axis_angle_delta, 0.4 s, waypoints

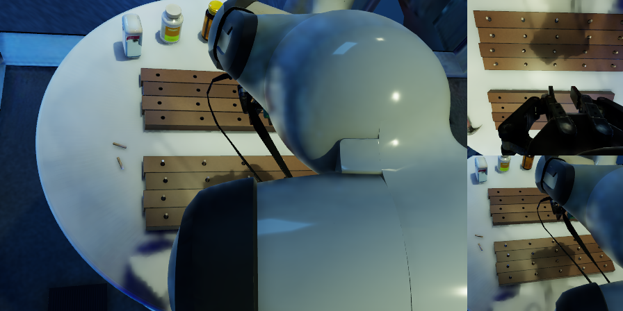R 572 -42 177, 1 0 -100, -7 100 0, 35. Camera 105 192 850, 48 -22 -85, -6 -98 21

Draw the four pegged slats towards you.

position: 0.1 0.3 0.3; rotation: 0.00 0.34 -0.94 0.7; gripper: 3.6
